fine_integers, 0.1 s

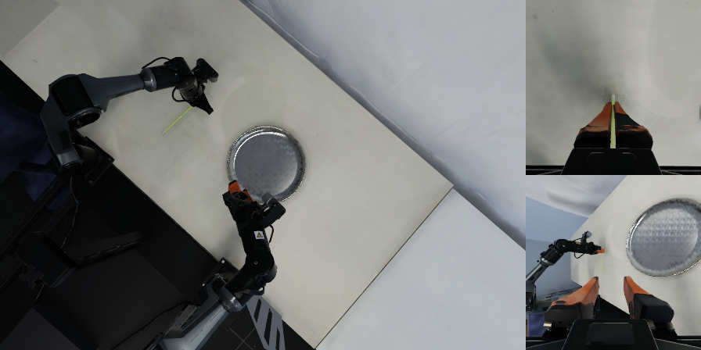R 248 -154 230, 39 68 -62, -4 -66 -75, 45. L 374 156 35, -2 -1 -100, -8 -100 1, 3. Camera 269 -214 1057, 6 5 -100, 65 -76 0
24842,-15438,22993,-22649,2570,-4381,4479,37419,15615,3520,31273,-1318,-332,347

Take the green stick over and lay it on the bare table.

24847,-15439,23000,-22649,2569,-4384,4460,37388,16078,1035,31483,-1402,-314,0
